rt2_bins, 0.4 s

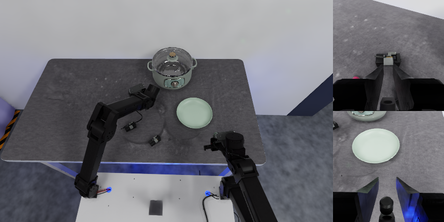R 223 -271 125, 76 12 -64, 16 -99 0, 31. L 518 141 54, 70 46 -55, 55 -84 -1, 16. Camera -122 -44 926, 52 1 -86, 1 -100 -1

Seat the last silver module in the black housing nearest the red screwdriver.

0 128 128 128 128 128 128 161 138 133 120 128 128 127 251
